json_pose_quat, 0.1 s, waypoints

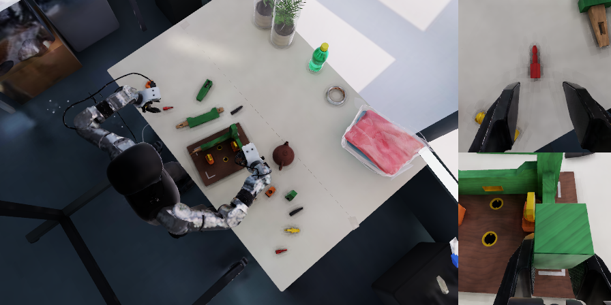R 348 -57 54, 14 78 -61, 98 -18 0, 26. L 187 315 56, 48 -25 -84, -44 -90 1, 42. Camera 107 -282 1257, 15 21 -97, 79 -61 -1
{"right": {"position": [0.348, -0.057, 0.054], "rotation": [0.282, -0.691, -0.573, -0.339], "gripper": 0.026}, "left": {"position": [0.187, 0.315, 0.056], "rotation": [0.069, 0.935, -0.216, 0.274], "gripper": 0.042}}

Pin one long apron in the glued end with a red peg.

{"right": {"rotation": [0.282, -0.690, -0.574, -0.339], "gripper": 0.000}, "left": {"position": [0.185, 0.321, 0.043], "rotation": [0.060, 0.940, -0.216, 0.259]}}
